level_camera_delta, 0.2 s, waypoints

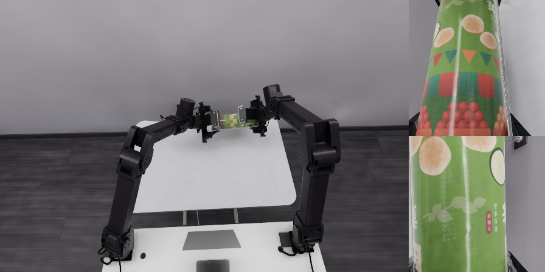R 183 858 582, -37 87 33, -7 -38 92, 69. L 34 865 573, 78 54 31, 6 43 -90, 69. Camera 976, -2 86 50, 100 2 0

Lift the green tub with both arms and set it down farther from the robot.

R500501502501500500489 L501499501499500499489
